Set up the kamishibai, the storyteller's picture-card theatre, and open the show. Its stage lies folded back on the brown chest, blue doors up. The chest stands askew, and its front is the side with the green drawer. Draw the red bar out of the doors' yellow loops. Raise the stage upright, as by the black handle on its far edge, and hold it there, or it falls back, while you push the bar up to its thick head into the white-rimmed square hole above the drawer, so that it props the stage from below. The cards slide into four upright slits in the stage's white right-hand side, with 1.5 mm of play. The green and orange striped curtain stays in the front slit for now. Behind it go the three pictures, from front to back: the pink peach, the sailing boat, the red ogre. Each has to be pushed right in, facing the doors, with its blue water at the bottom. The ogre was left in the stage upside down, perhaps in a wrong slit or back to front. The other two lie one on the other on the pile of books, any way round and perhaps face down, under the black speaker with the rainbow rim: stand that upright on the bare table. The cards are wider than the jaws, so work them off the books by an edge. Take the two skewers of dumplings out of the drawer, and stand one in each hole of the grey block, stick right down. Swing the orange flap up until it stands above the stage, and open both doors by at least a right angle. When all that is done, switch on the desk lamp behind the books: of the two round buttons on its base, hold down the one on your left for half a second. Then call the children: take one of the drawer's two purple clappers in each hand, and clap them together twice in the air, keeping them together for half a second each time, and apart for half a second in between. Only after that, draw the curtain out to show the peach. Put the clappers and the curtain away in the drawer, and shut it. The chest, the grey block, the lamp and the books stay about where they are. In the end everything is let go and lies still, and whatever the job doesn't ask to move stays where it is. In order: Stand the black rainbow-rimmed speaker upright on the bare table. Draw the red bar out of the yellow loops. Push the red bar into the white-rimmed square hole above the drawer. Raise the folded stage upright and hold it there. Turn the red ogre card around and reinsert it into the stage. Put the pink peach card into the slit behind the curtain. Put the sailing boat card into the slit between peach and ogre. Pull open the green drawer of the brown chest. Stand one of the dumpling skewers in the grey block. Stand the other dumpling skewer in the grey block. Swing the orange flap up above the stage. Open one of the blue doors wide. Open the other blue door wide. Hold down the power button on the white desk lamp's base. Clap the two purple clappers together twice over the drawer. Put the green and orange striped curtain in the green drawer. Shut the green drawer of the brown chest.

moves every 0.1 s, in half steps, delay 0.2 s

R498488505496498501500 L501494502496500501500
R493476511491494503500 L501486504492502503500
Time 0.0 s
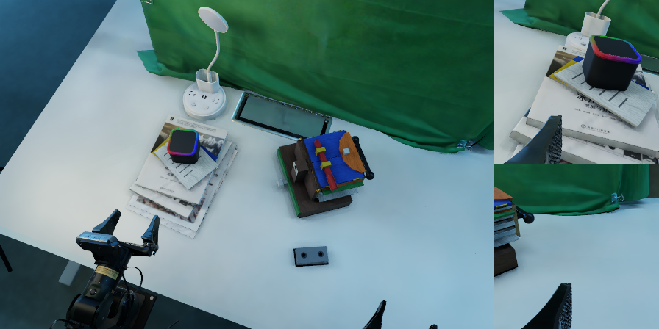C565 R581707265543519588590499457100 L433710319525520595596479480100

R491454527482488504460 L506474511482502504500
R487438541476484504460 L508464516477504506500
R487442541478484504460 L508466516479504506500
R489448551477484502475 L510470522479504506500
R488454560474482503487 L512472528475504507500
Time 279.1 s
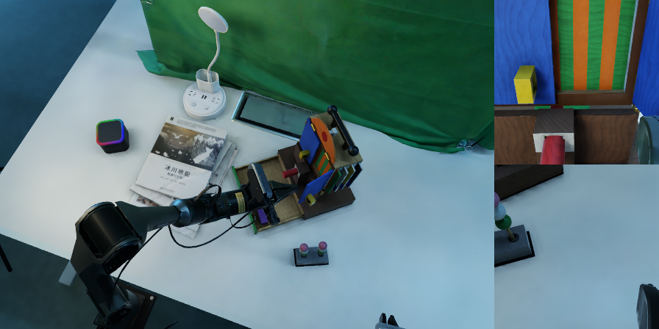C565 R571712263521560577597500474012 L526710337593520531531501405000

L505500556
L506502547
L504502541
L504502535
L504504528
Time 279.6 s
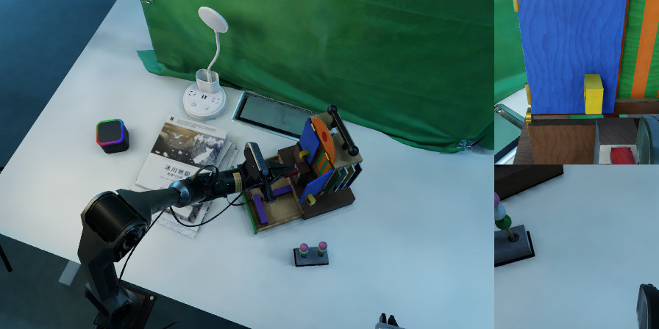C565 R571712263521560577597500474012 L526710350593519531531501405000

L502502523
L501502515
L503502514498500501526
L507502512498498501526
L508502516498498501518
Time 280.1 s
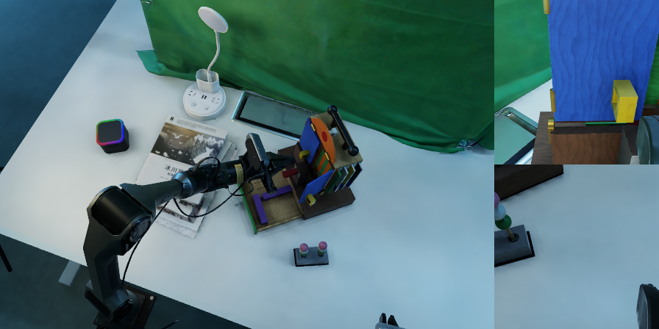C565 R571712263521560577597500474012 L526710355593519530531501405004

L508504516
L505506513
L501508508
L499508504
L497506503
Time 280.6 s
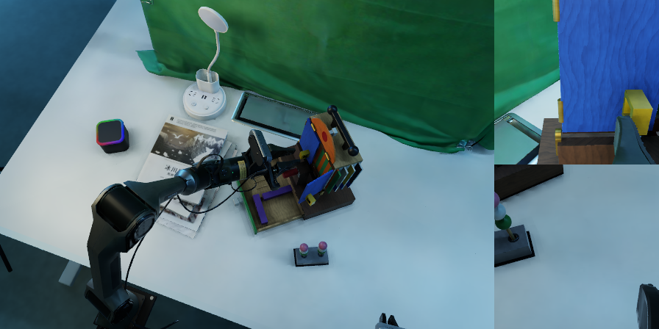C565 R571712263521560577597500474012 L528710357593518530531501405026

L497504503
L497504503
hold
hold
hold
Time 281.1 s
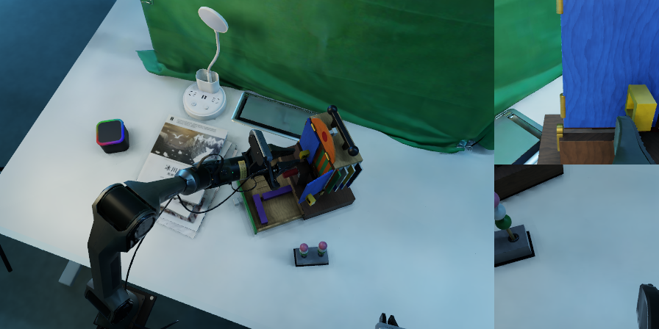C565 R571712263521560577597500474012 L528711357593520531531500405026

hold
L511500502
L521500505501500497500
L534504507
L543508506
L537506504
L529504502
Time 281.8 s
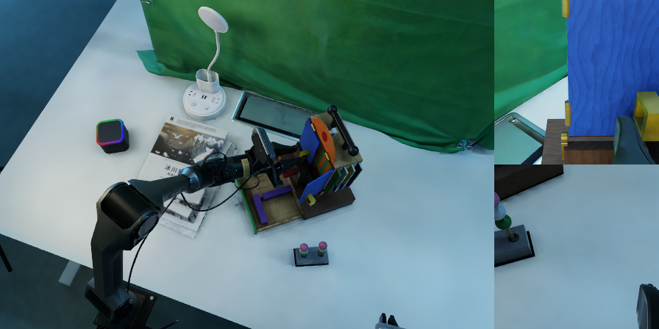C565 R571712263521560577597500474012 L531711359593519531532501405026

L519502500
L512500498
L508500497
L507500495
L507500495
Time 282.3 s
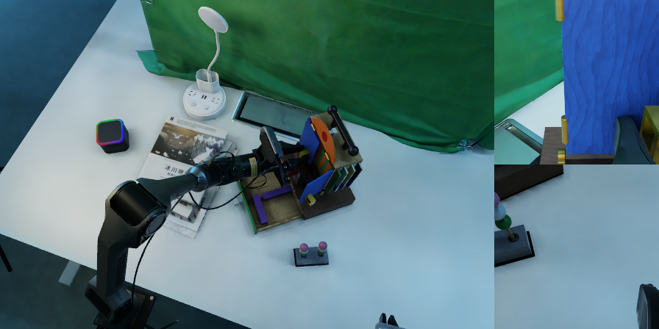C565 R571712263521560577597500474012 L534712360593519531531502405026

L507500495
L505500496499500498495
L504500499500500500495
L498498501502508499495
L496496499502514499495
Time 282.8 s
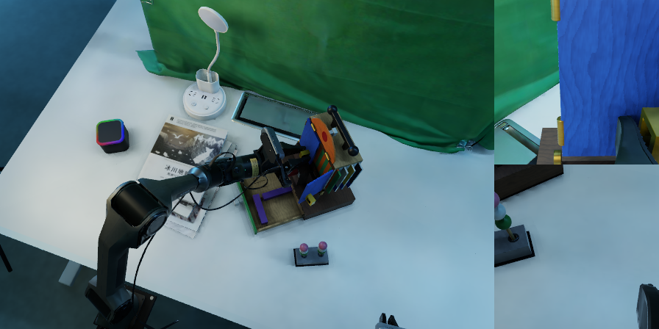C565 R571712263521560577597500474012 L535712360593519531532501405023

L487496498502528499495
L482498496503540501495
L476498498503544501495
L471502498501546502495
L467502503501532502495
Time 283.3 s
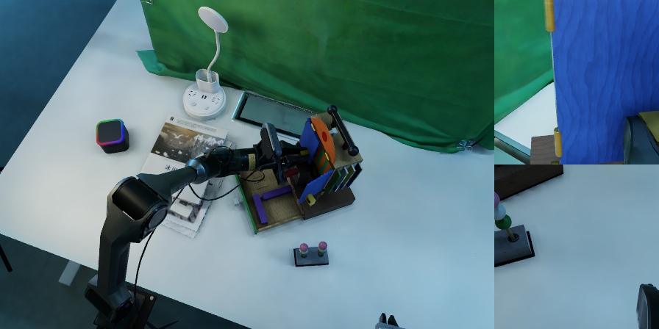C565 R571712263521560577597500474012 L535712359597518517517501401015

L469502507501520504495
L472502510503510503495
L475502513503506503500
L481502511
L478502514
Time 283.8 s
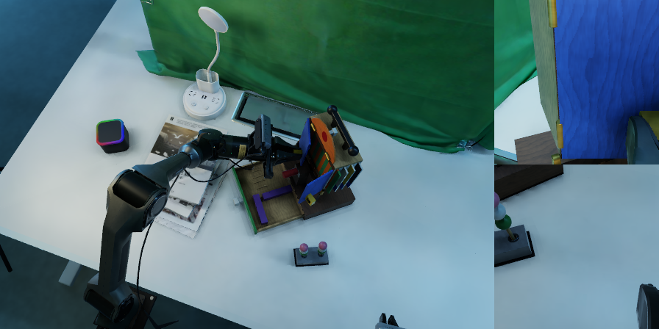C565 R571712263521560577597500474012 L531711360598518499499500400012

L474502516503500501509
L474502516
L476502515
L478502516
L478502516
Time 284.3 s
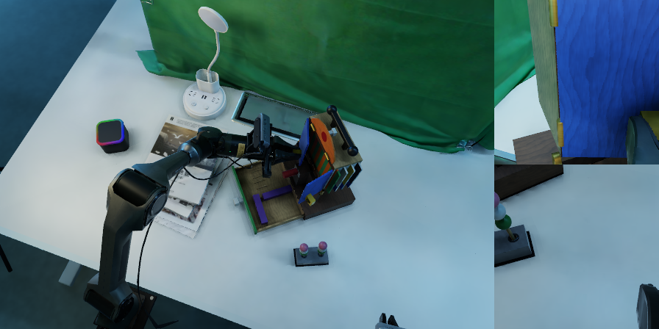C565 R571712263521560577597500474012 L530711360598518497496500400013

L478502516
L482502515
L484502514
L484502514
L486500514
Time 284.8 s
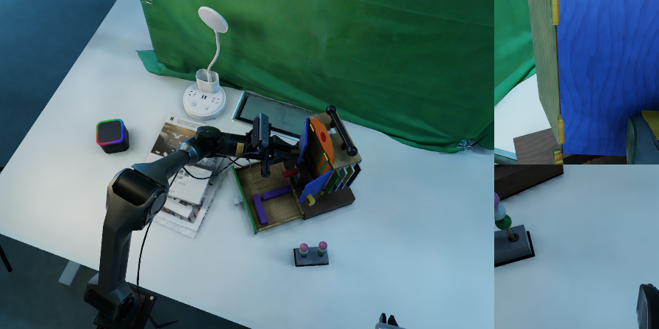C565 R571712263521560577597500474012 L529712360598518496496500400013

L486500514
L486500514
L486500514503496501505
L486500514
L471498515503496501514
L456496514503496501512
L446494509501496502507
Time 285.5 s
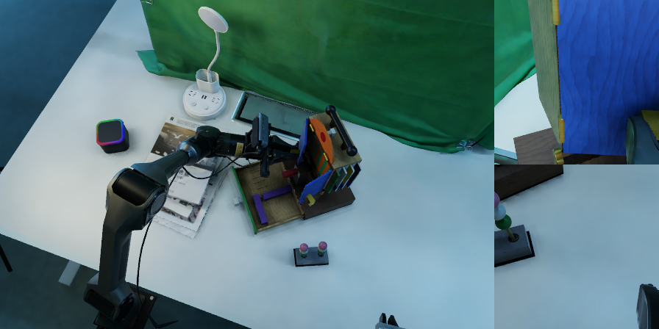C565 R571712263521560577597500474012 L529712360598518496496501400015

L450490497
L477488477500492500500
L500488458501484497500
L521490446501476497500
L528490447501472497500
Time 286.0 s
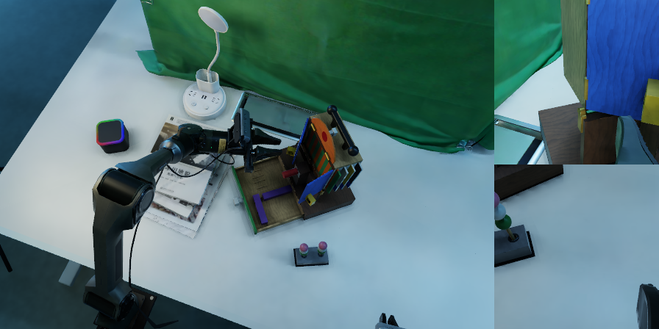C565 R571712263521560577597500474012 L518711363598520503503501400024

L526492454499474498500
L521492463499478498500
L518494468499480498500
L515494471500484500500
L515496471500486500500
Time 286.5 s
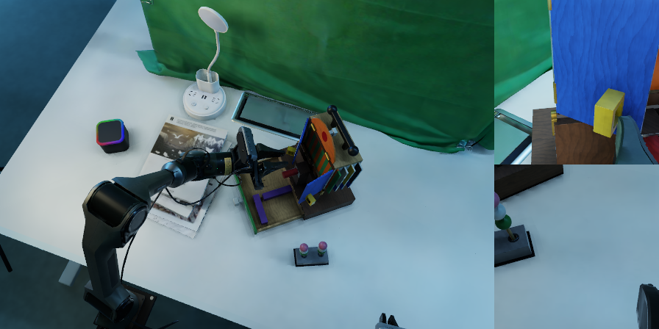C565 R571712263521560577597500474012 L521710355596519520520501402024

L513496472500488500500
L513496472500490500500
L511496473500490500500
L511496477500494500476
L508498480500498500476
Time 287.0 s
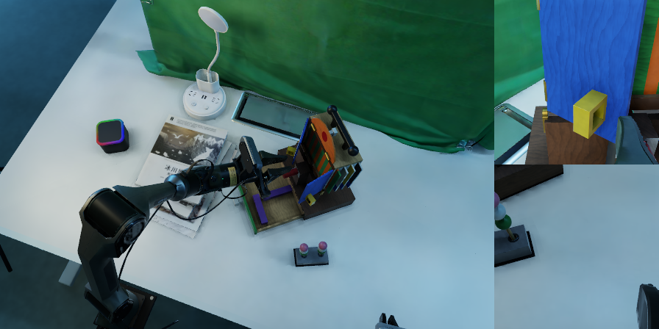C565 R571712263521560577597500474012 L523710352594519530530501405024

L507498483500500500490
L507496485
L507496485
L507496485
L506498487
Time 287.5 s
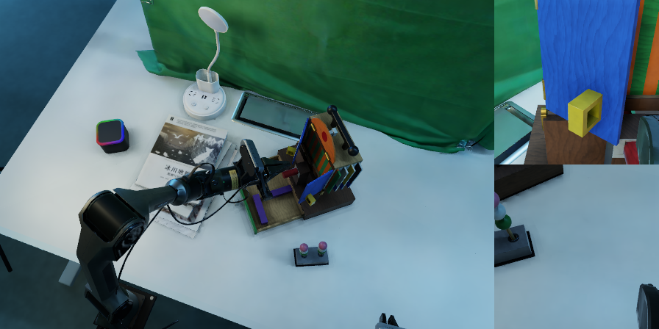C565 R571712263521560577597500474012 L523710351593519532533501406000

L503500490
L501500496
hold
hold
hold
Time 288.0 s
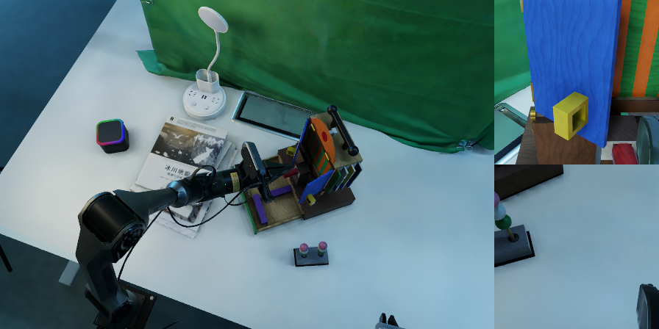C565 R571712263521560577597500474012 L524710349593519532532501405000

L510500505
L518502508
L535500515
L549504523
L546508522497500499500
L538508518
L523508511
L513506508
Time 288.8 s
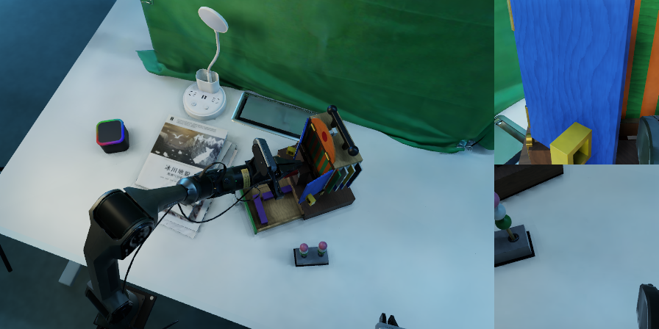C565 R571712263521560577597500474012 L531709351593519531531502405000

L503506509
L498504511
L481504524
L465504534
L454502542
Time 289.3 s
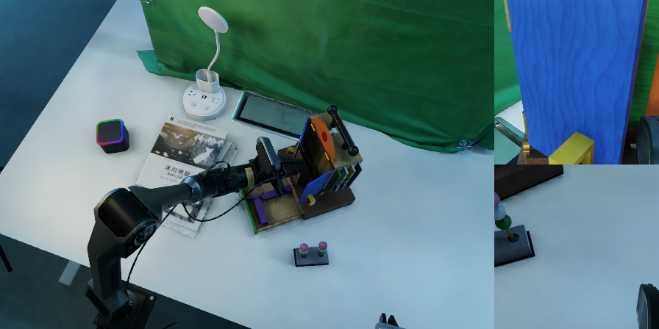C565 R571712263521560577597500474012 L532709352593519531532501405000

L450500544
L450498556
L449498570
L457498581498494501500
L470500575
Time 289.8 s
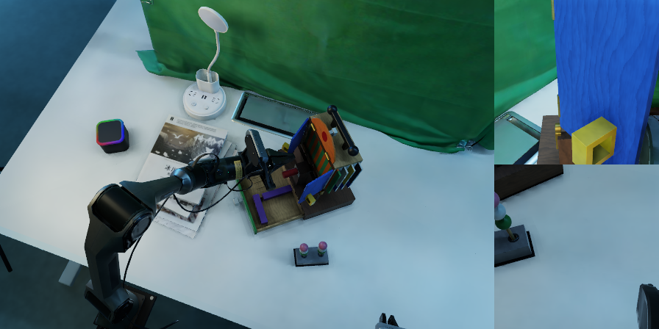C565 R571712263521560577597500474012 L525710358594519529530502404000

L484504550
L494504530
L497504514
L496504508
L484504491
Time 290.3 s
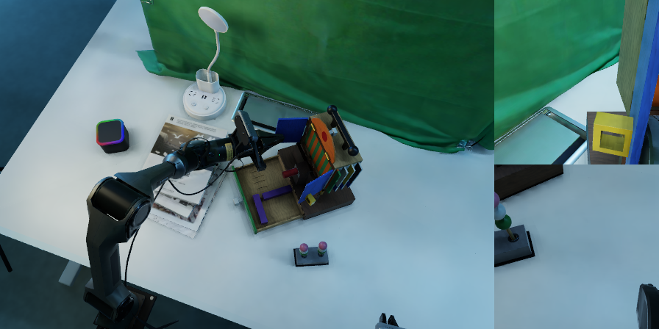C565 R571712263521560577597500474012 L520709370593519532533502405000

L472504474
L455504476
L450496486
L452492496
L460494500
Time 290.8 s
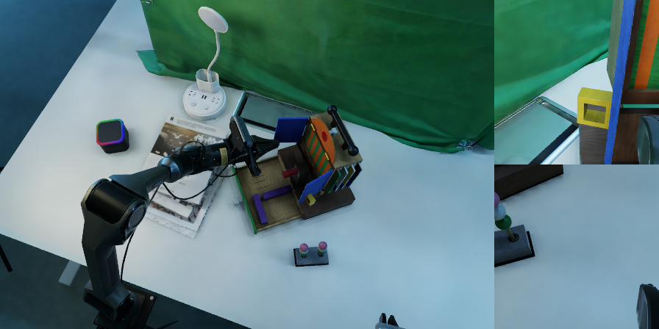C565 R571712263521560577597500474012 L516710366593521531532500405000

L468496501
L475498502
L478500504
L479500506
L481500505
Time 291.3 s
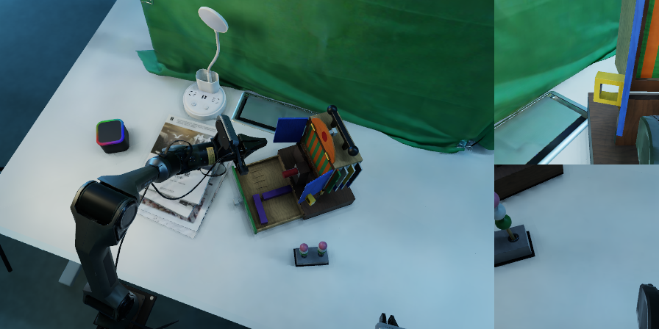C565 R571712263521560577597500474012 L508710367593519533533500406000

L481500505
L482500504
L488500502
L494498500
L497498497
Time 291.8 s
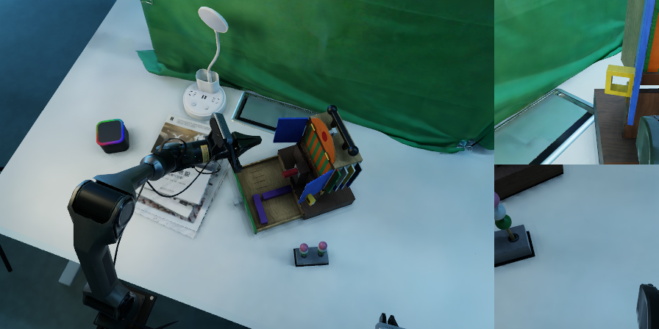C565 R571712263521560577597500474012 L505710369593519533533501406000

L497498499
hold
hold
hold
hold
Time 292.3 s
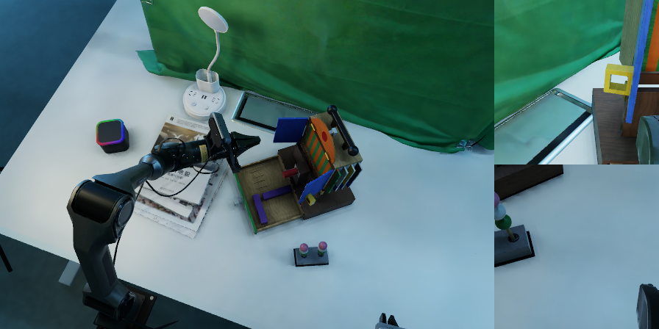C565 R571712263521560577597500474012 L505709368593519532532501405000

hold
R497496510 L495500515501494502500
R494492519498496501500 L491500529503490503500
R483484542496490501521 L482500555505478507500
R476476562494486502521 L473502580508468510500
R473476561496486501510 L473506578505468509500
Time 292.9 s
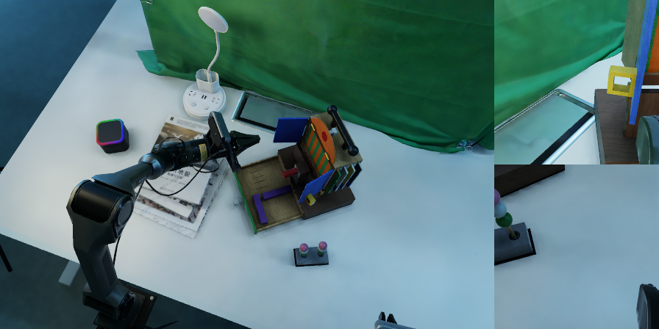C565 R571712265519562576597500476017 L504709370592519533533502406000

R472480563497488499500 L466508582506466511500
R467486567497486497500 L460512584504464511500
R464488566497486499500 L460512583502466512500
R457492564497484499500 L455514580500464513500
R451498564496484499500 L449514582500462513500
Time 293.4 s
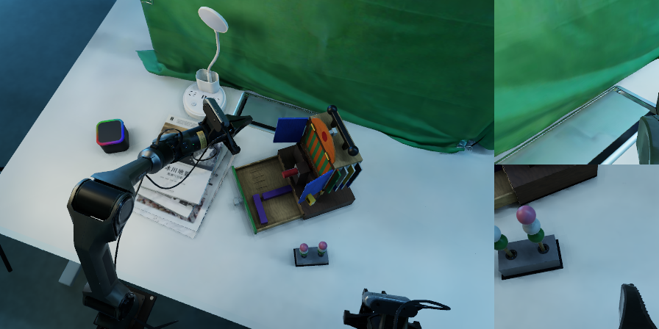C565 R565710277510567574599500486032 L498708384582522552551509415000

R451500558496484499500 L451516575500464511500
R446504558497484499500 L444518573496464512500
R439508556498482501500 L439520573494462513500
R444508550498484501500 L443520565493466511500
R441510549498484501500 L439522560491464512500
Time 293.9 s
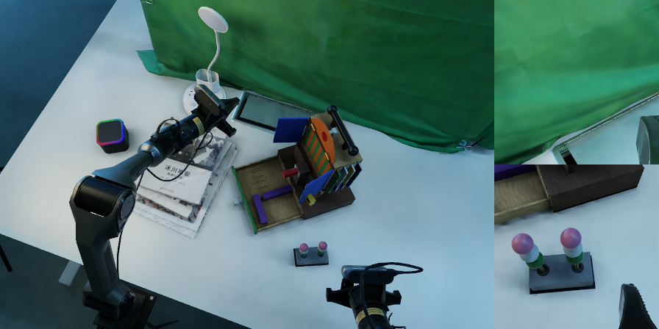C565 R555711288503571571600499497032 L489709399567527569569514429000

R435514551498484501500 L434524560488464513500
R443512544498486501500 L440524551487468511500
R443510548498488501500 L436528546485466512500
R441510555498488501500 L433532543483464511500
R446508551500490500500 L439532537483470511500
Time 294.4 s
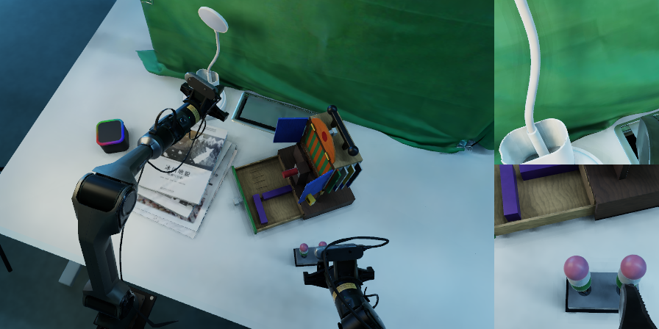C565 R543715298496574567600498508032 L478711410548535581581517444000

R444510552501490502500 L441536530477470508500
R443514555501490502500 L439538524475470507500
R448514551501492502500 L447536519475474507500
R446518549500490500500 L447540513473476508500
R442522551500490500500 L449544506468476505500
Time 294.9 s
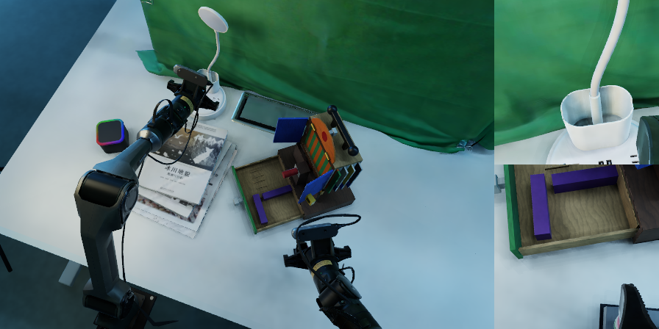C565 R533719308491576565599499514032 L466715417528546584591516461000

R445520543500492500500 L458542500467482503500
R443526542499492503500 L465546491464484500500
R442528540499492503500 L470546487464486500500
R446528539499492503500 L476544485466488500500
R452526532501492502500 L485540482467492497500
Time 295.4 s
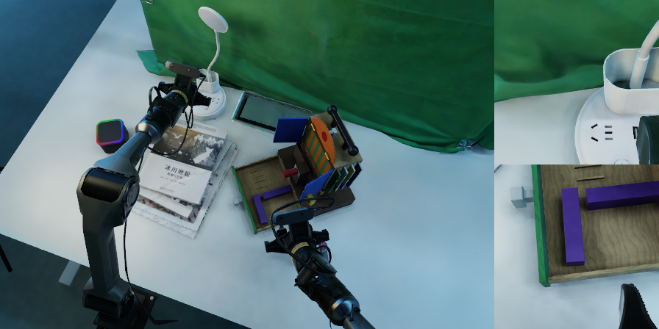C565 R522725317488577563598499520032 L458720419515561577595512472000

R458522526501492502500 L493534479471494496500
R464518519501494502500 L497530480475496496500
R470514517 L500526481480498497500
R474510516501496502500 L501522485482500498500
R479506512 L502520487485500499500
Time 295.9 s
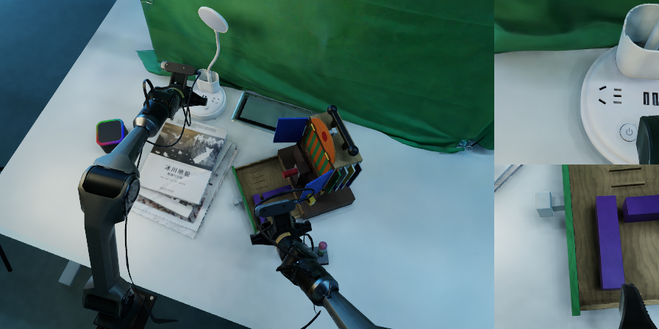C565 R514732322485578561597500524032 L455725416512574566597505476000

R482504509 L502518489487500498500
R482506509 L502518489487500498500
R482506509502496499500 L502518489487502498500
R482506509 L504518488487502498500
R486502507 L504516488489502498500
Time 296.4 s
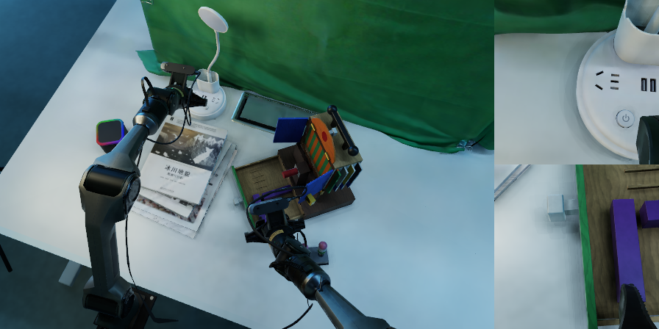C565 R510735324484578560597500525032 L455727414513578561597502477000

R489498506 L503514490491502499500
R493494505 L502512493493502498500
R495494504 L502512495
R494494502 L502512495
R496494501 L502512495
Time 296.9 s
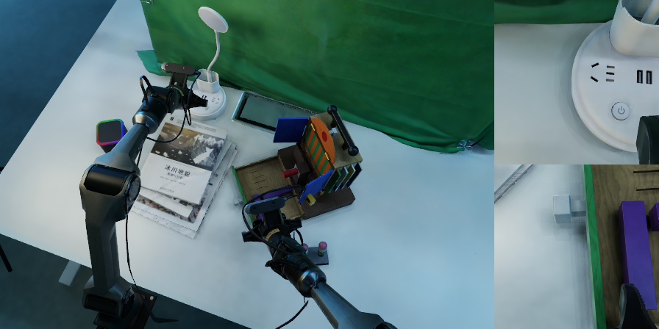C565 R509736325484579560597500526032 L455727413514580558597500476000

R498496501 L502510495
L501506497
hold
hold
hold
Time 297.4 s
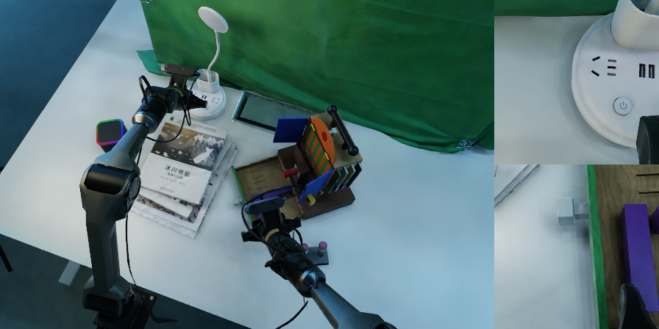C565 R508735325484578560596500526032 L455729413514581557597499476000

hold
L501510508
L504522516501498502500
L504538524
L504544528
L504536528505500502500
